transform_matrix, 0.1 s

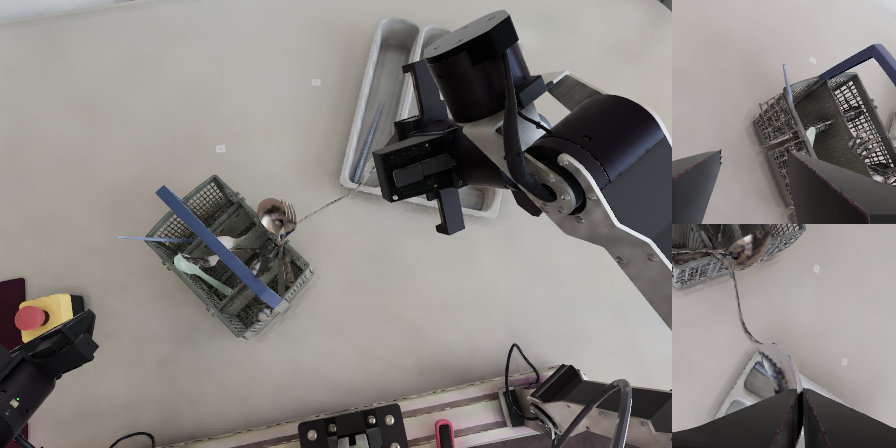R 338 -102 318, 46 32 -83, 85 11 51, 3. L 229 308 219, 64 -18 -75, 15 -92 35, 39. Camera 147 -1 762, 26 -5 -96, -19 -98 0
right matrix: -0.249 0.852 0.461 0.338 0.943 0.106 0.315 -0.102 0.220 0.513 -0.830 0.318; gripper: 0.003
left matrix: 0.755 0.154 0.637 0.229 0.338 -0.925 -0.176 0.308 0.561 0.348 -0.751 0.219; gripper: 0.039

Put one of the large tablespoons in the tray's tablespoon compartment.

right matrix: -0.077 0.866 0.494 0.343 0.970 -0.049 0.238 -0.125 0.230 0.497 -0.837 0.320; gripper: 0.000
left matrix: 0.756 0.154 0.636 0.229 0.338 -0.924 -0.177 0.308 0.561 0.349 -0.751 0.219; gripper: 0.040
